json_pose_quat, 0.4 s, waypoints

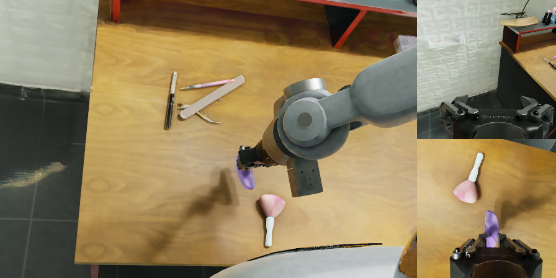R 345 -94 61, 21 2 -98, -13 99 0, 20. L 298 588 283, 72 -39 -57, -47 -88 1, 102. Camera 5 197 849, 44 -25 -86, -11 -97 22
{"right": {"position": [0.345, -0.094, 0.061], "rotation": [0.108, -0.067, 0.992, 0.005], "gripper": 0.020}, "left": {"position": [0.298, 0.588, 0.283], "rotation": [0.118, 0.861, -0.211, 0.448], "gripper": 0.102}}

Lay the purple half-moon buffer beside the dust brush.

{"right": {"position": [0.281, -0.092, 0.056], "rotation": [0.104, 0.006, 0.995, -0.001], "gripper": 0.010}}
